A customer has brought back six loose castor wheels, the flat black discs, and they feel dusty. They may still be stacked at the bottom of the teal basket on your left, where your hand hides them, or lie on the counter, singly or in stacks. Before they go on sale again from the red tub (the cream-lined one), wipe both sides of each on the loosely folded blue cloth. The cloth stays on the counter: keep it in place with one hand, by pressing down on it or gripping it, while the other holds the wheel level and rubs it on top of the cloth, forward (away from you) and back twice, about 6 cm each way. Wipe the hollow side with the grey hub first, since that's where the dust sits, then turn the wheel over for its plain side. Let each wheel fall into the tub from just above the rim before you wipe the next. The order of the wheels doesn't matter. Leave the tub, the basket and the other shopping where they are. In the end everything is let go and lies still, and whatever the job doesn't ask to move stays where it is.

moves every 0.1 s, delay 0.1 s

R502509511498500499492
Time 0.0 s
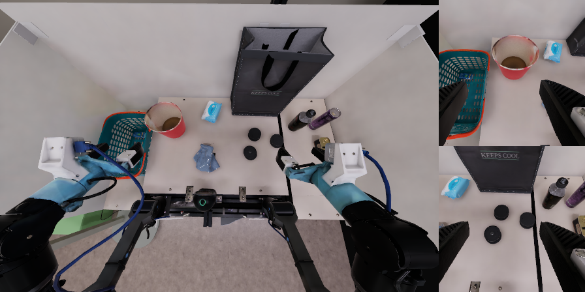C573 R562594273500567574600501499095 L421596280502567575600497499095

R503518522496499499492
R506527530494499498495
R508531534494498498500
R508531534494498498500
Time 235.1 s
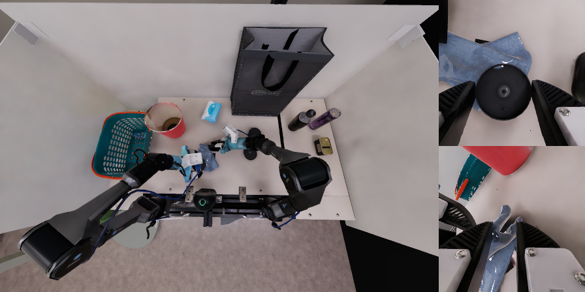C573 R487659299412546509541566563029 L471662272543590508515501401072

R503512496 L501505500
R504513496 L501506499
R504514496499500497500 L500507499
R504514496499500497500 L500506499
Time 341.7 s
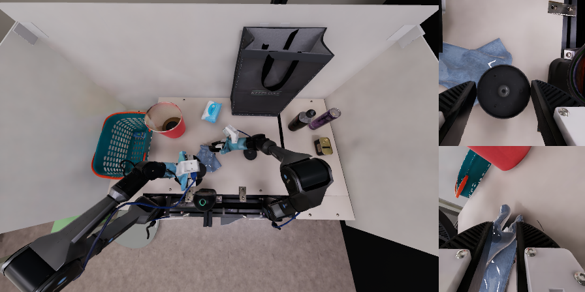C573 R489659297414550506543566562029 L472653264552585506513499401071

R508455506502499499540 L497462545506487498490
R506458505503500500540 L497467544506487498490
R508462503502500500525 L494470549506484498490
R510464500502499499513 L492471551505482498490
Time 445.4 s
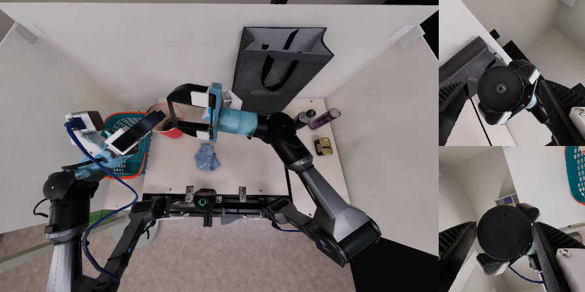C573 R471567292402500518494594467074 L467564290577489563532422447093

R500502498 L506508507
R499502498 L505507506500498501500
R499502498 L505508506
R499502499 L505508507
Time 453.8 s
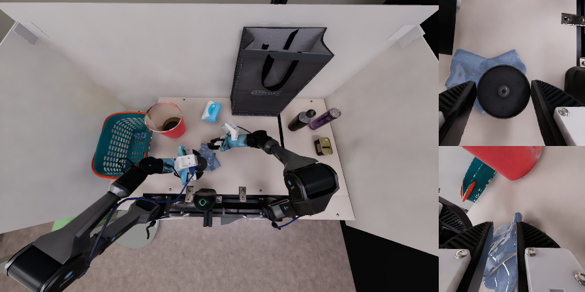C573 R487651299412547508541565564029 L474653272559579514516506401071

R503503499 L499505497
R503503499 L499504498
R502502500 L499502499
hold
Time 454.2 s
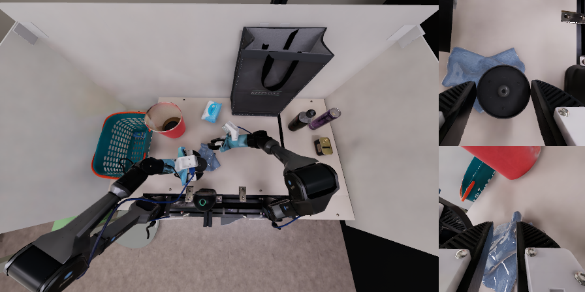C573 R488652299412547508541565564029 L473655271558580514516505401071

hold
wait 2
R501506499 L501505500499500502490
R502512499 L503509501498500504490
R502516499 L503513502498499504490
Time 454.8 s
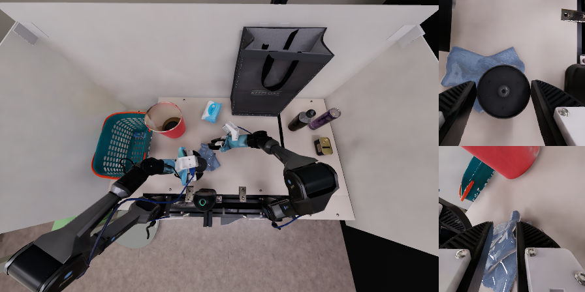C573 R488654299412548508541565564029 L473656270557581513515505401071

R502516499 L503514503499498503490
R501513500 L502512504
R500511500 L501512502
R502511499 L501510501
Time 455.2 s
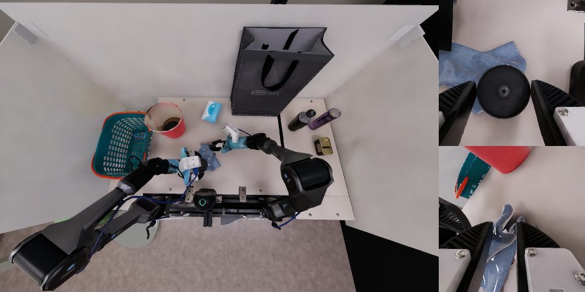C573 R489659299412548508541565563029 L474661271554583513516505401071

R504513498 L501507501
R504514497 L501505500
R505514497 L501504500
R504514497 L501503509
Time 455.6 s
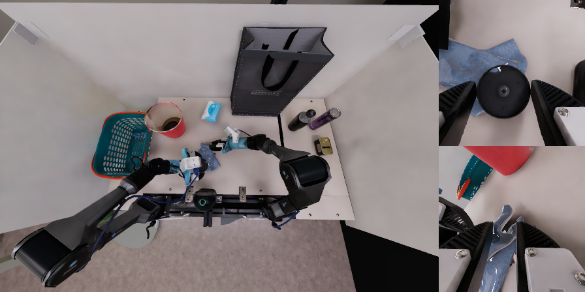C573 R489659299411544509539566564029 L474662271554583514516506401071

R504514497498500497500 L501501519
R504514497498500497500 L500500532
R503514495498499496500 L499499543
R502514493499498496500 L497500537500497500490
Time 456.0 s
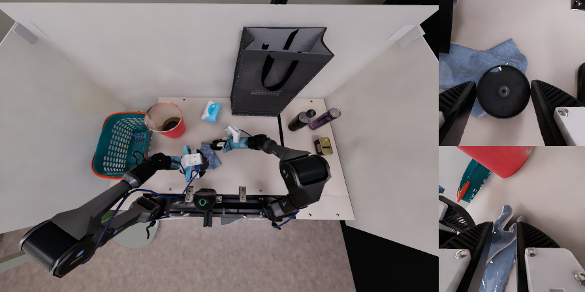C573 R490659300411543511540567563029 L476662276555583509512503401071

R502512493499498496500 L496500534501496500490
R501511493499498497500 L495501531501496501490
R501510494499499497500 L496502514501496501490
R501510494499499497500 L496504497501497501490
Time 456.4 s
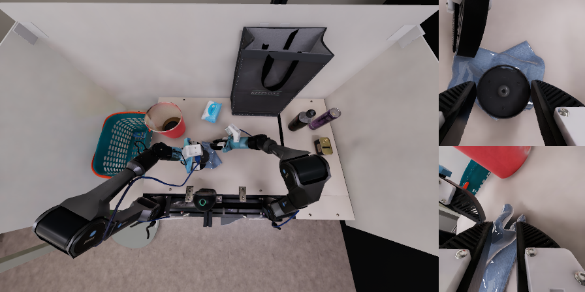C573 R490659300411544511540567563029 L476661284556583510513504401071

R501510494499499497500 L496505479501497501490
R501510494499499497500 L497506465
R501509495499499497500 L499505469
R501509495499499497500 L501505470496500499490
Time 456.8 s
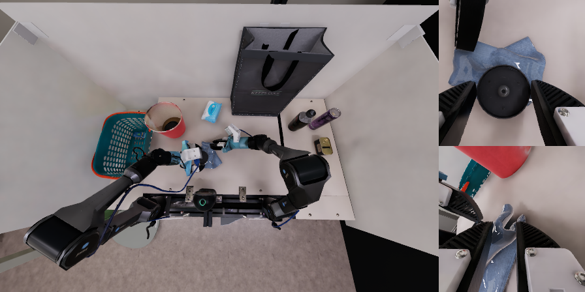C573 R490659300411544510540567563029 L474662279554583517517509402071

R501510495499499497500 L501505472496501499490
R502510495499499497500 L502503487496501499490
R502510495499499497500 L502501503496501500490
R502510495499499497500 L502499521497500500490
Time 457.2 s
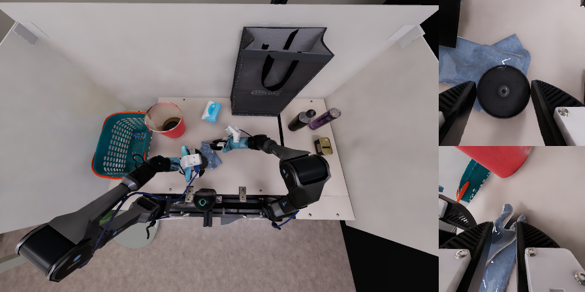C573 R490659300411544510540567563029 L474663275554583515516507402071

R502510495499499497500 L502497534
R502510495499499497500 L500498530
R501509495499499497500 L498499532
R501509494499499497500 L497499534502496500490
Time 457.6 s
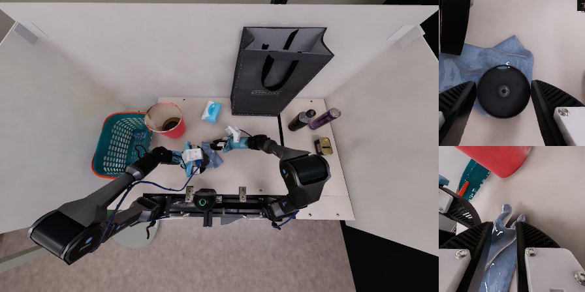C573 R490659300411544511540566563029 L476662280555583509512502401071

R501509494499499497500 L497501517502497500490
R501508495499499497500 L497502498
R501508496 L497503484
R501508496 L498503477
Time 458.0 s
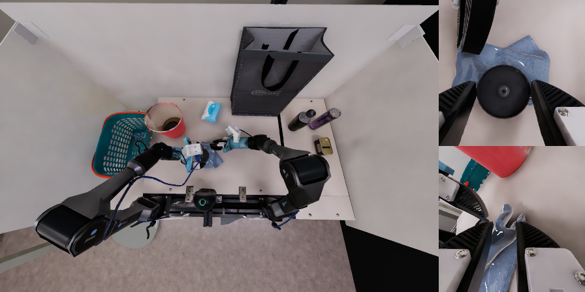C573 R490659300411544511540566563029 L475662284554583514516506402071

R501508496 L500502476
R501508496 L501503476
R501508496 L502503478497500500490
R501508495 L502502480497500499490
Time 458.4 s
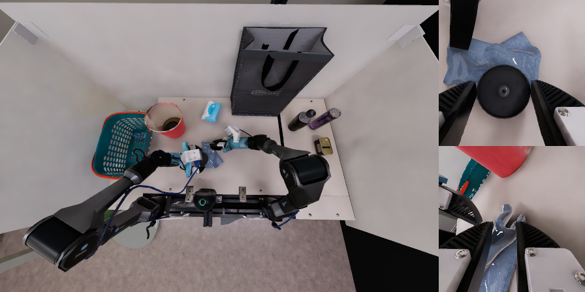C573 R490659300411544510540566563029 L474663279554583516517508402071

R501509495 L502502482497500499490
R501509496 L501502483497501499490
R501508496 L501502484497501499490
R502508496 L502502485
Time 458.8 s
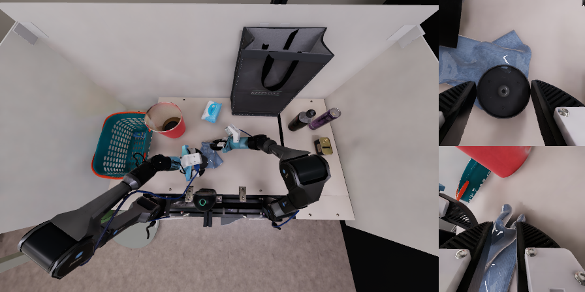C573 R489659300411544510540566563029 L474663275554583515516507402071

R502508496 L502501488
R502508496 L502501491
R502508496 L501500493
R502508496 L501500494
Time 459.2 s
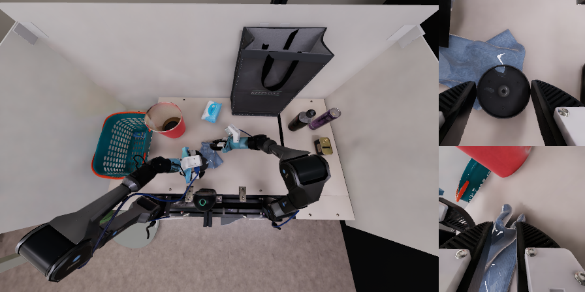C573 R489659300411544510540566563029 L474664273554583514515507401071

R502508496 L501500495
R502508496 L501499495
R502508496 L501500495
R502508497 L501500496
R502508497 L501500497
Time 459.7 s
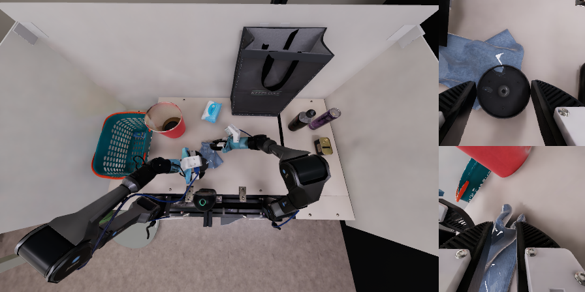C573 R489659300411544510540566563029 L474664272554583514516506402071

R502508496 L501499498
R502508496
R502508496
R502508496
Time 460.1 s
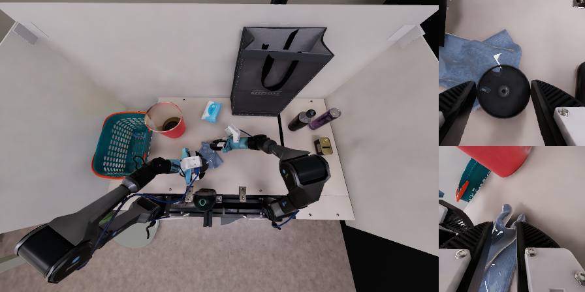C573 R489660300411544510540566563029 L474664272555583513516505401071

R502508497
R502508497
R500489503499496498500 L508486504
R499470508499493497500 L516472507501500501490
R499478508499494498500 L514478507
R499486508 L507490508
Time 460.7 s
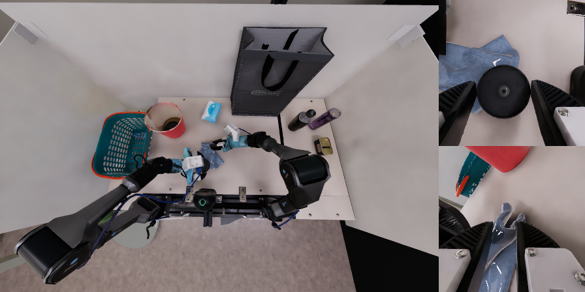C573 R490659300413550502539566564029 L478659271554583511516503401071

R498490507502500504500 L501504506
R497493507502500504500 L500508506
R497496507502500504500 L500511505
R497499508502501504500 L500511506
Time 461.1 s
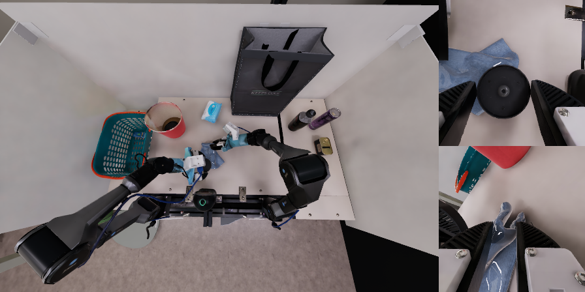C573 R490659300413549501538566565029 L478660271554584510515503401071

R500503507501501503500 L500508507
R503508507 L500507508
R504508507 L500505508
R505508507 L500504507
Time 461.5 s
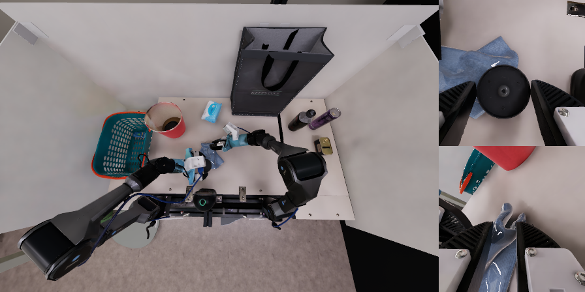C573 R489660300410544501534567566030 L479662271554583511515503401071

R504508507501503499500 L499502516
R504507506501503498500 L497500526
R504507506500503498500 L496499539
R504508506500503498500 L495498552502497501490
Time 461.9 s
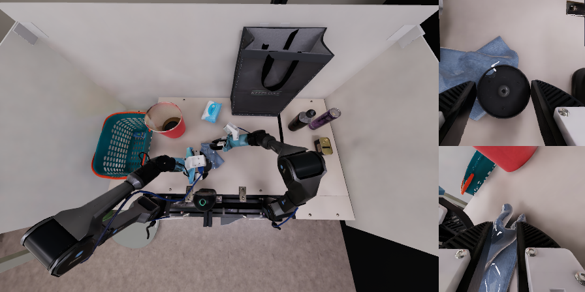C573 R489660300410544502534567566030 L479662272555583506510501401071

R504508505500502498500 L494499548504495501490
R504508504500502498500 L493501544505494501490
R504508504500502497500 L492503538505496502490
R504508504500502497500 L494504520504497502490
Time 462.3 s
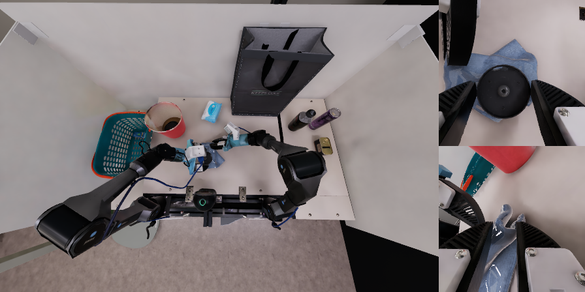C573 R489660301410544502534567566030 L479661282556583507512501401071

R504508504500502498500 L495505505504496502490
R504508504500502498500 L497507487503496502490
R504507504500502497500 L498507473503497502490
R504507504499502497500 L499506477
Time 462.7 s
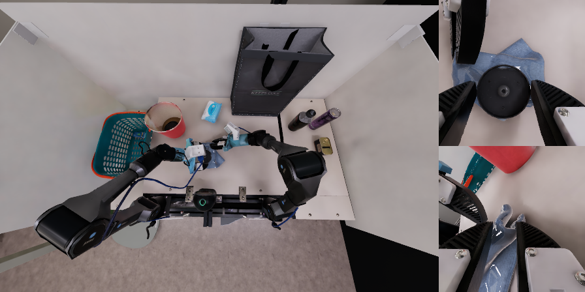C573 R489660301410543502534567566030 L478661281554583514516506402071

R504508504499502497500 L501507477
R504508504499502498500 L501507479
R504508504500502498500 L498505496
R504507504500502497500 L496503511
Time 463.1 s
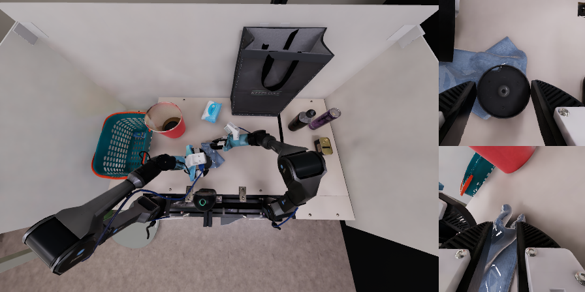C573 R489660301410543502534567566030 L479662274554583513516506401071

R504507504500502497500 L495501529
R504508504499502497500 L494500542
R504508504499502497500 L494500539
R503507503500502497500 L493501541504495501490
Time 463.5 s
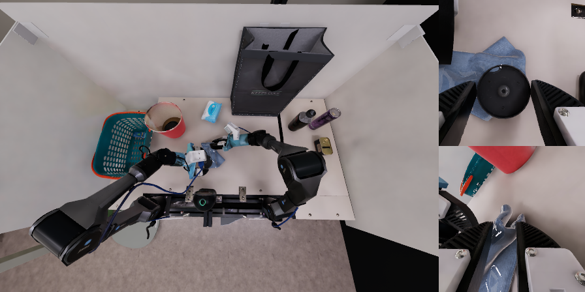C573 R489660301410543502534567566030 L479661278555583506511500401071

R503508503 L492502540504495501490
R503508503 L494504522504496501490
R503508503 L495505505504496502490
R503507503 L497506492503496502490
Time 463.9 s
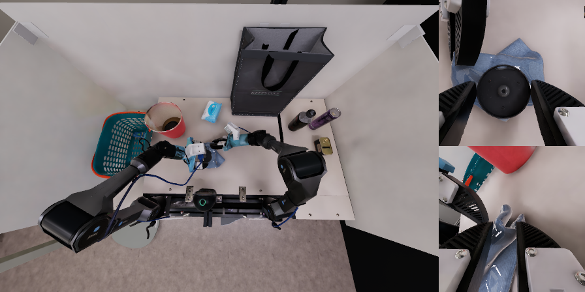C573 R489660301410543502534567566030 L479661283555583509513502401071

R503507503 L498506486502497501490
R503508503 L499506483
R503508503 L501506482
R503508503 L501505484
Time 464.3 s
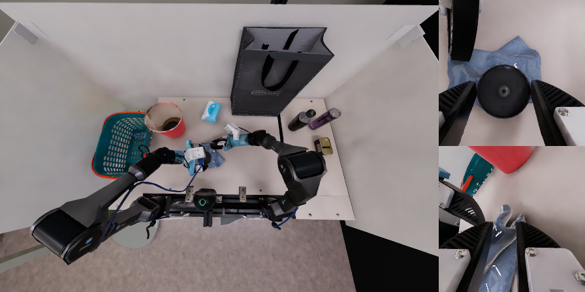C573 R489660301410543502534567566030 L478662280555583514517506402071

R503507503 L501505486
R503507503 L501505487
R503508503 L500505488
R503508503 L500505489
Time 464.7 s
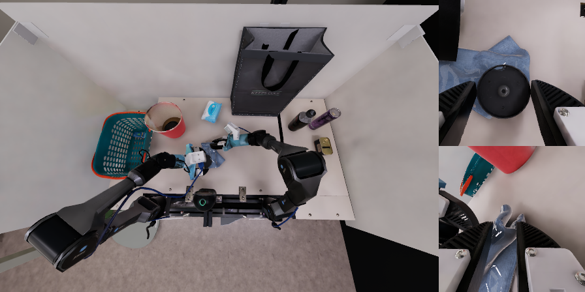C573 R489660301410543502534567566030 L479662276555583513516505401071

R503508503 L500505489
R503508503 L500504493
R503507503 L499504497
R503507503 L499503499
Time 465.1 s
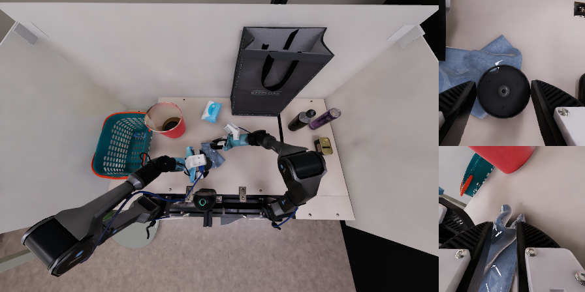C573 R489660301410543502534567566030 L479663273555583513515505401071

R503508503 L498503500
R503508503 L498503500
R503508503 L498503500
R503508503 L499503500
R503508503 L499502501
R503508503 L499502500
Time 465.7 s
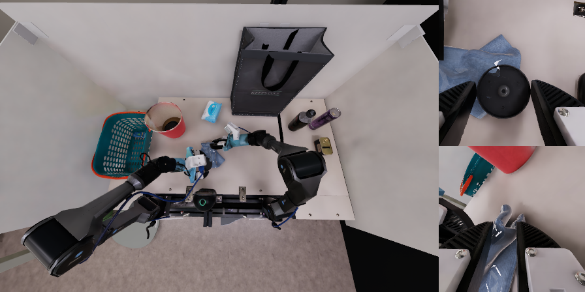C573 R489660301410543502534567566030 L479663273555583513516505401071

R503507503 L499502500
R503507503 L499502500
R503508503
R503508503
R503508503
R503508503
R503507503
R503507503 L497494499
R503508503 L495486499
R499502501 L495478500
R495496500 L498470501
R495490501 L501464505
R497484502 L502460508503499498490
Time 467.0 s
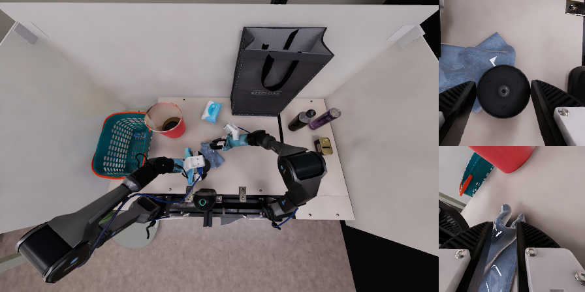C573 R488660300411546503536567565030 L477659270553584510514502401071

R500475506 L502462508504499498490
R501465509 L502464507503499499490
R499460508500500501540 L495464517503494499490
R496455507500500502540 L488462527503489499490
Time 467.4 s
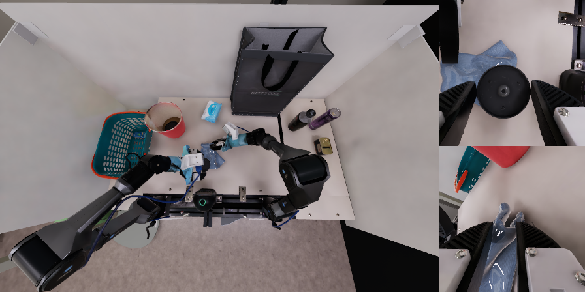C573 R490658299414551500540566564042 L477651271552585509515502401071

R494457506500500504540 L488466528504489499490
R494459502499499503532 L486467532504488499490
R494460497498498503520 L484467534504486499490
R494459494497497502508 L481466538503484498490
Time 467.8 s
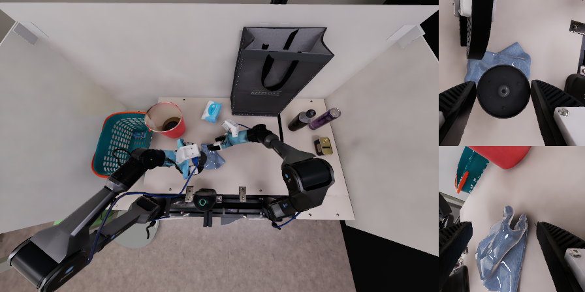C573 R490654300416555498542567561093 L472643279549585516527503404071

R494462496498498504500 L487473530503488498490
R494464494497498503500 L487474531503487499490
R494464491496498502500 L486474534503486499490
R494463489494498500500 L484470539503483499490
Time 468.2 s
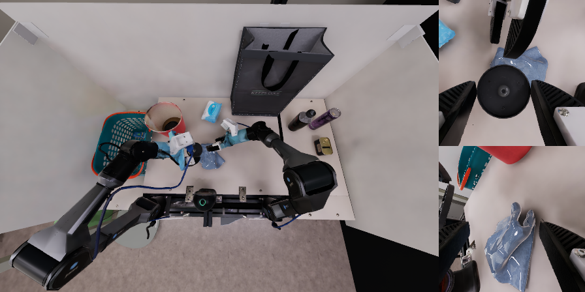C573 R490651297418558493544569558094 L468638288546585523541503409071

R496465487493498499500 L481469542503481498490
R498469485492499498500 L479469542503481498490
R499472484492499497500 L479471539503482498490
R500476484492500496500 L476473537502482499490
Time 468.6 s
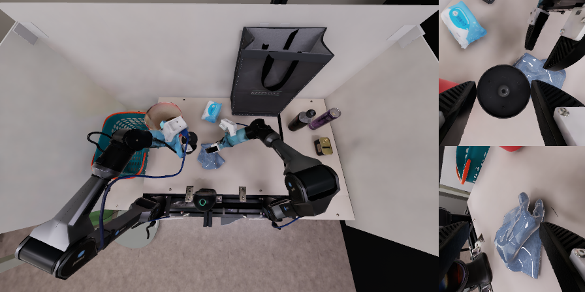C573 R490649292423563486548571552094 L462632300541585532558502419071

R501480484492501495500 L472474537502481499490
R501482485493501494500 L471475535502482499490
R501485487493502493500 L467478534503482499490
R502487490494503493500 L465480532503482500490
